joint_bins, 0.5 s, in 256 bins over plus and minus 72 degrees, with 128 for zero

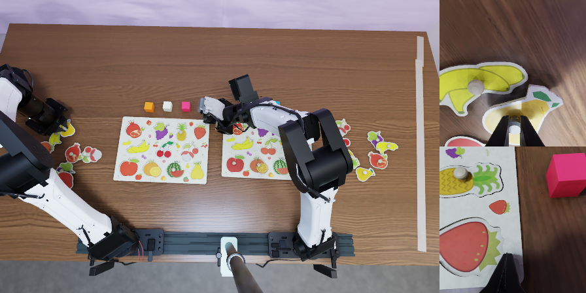R joints 23 125 72 -10 -40 -51, 378 37 19, 6 74 -67, 100 -8 1, 0. L joints 34 129 99 -61 -2 -24, 343 497 32, -3 1 -100, 85 -52 -3, 11. Camera 60 0 795, 29 -1 -96, 1 -100 1

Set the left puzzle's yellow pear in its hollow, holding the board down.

128 128 128 128 128 128 0 110 99 88 138 129 104 9
